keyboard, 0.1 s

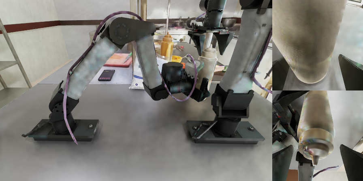R 296 138 540, 0 100 0, 99 0 11, 87. L 290 307 532, 92 6 38, 38 0 -93, 87. Camera 339, -1 50 86, 100 2 0

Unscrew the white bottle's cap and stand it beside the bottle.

L> a1
